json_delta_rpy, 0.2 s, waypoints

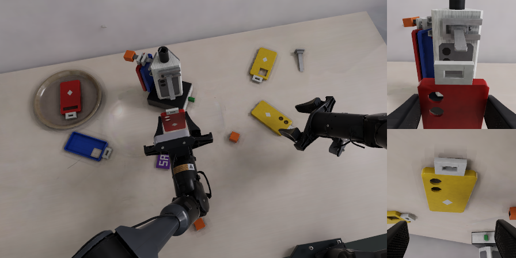R 361 -315 70, 53 40 -75, -64 77 -4, 79. L 410 -1 122, 99 -1 -15, -1 -100 -1, 59. Camera 116 11 764, 37 -8 -92, -21 -98 0

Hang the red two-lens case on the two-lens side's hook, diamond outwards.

{"right": {"position": {"x": -5.0, "y": -7.7, "z": -14.6}, "rotation": {"roll": 1.5, "pitch": 2.5, "yaw": -3.4}, "grip": 0.81}, "left": {"position": {"x": 9.7, "y": -6.1, "z": 10.7}, "rotation": {"roll": -0.6, "pitch": -1.3, "yaw": -0.2}, "grip": 0.18}}
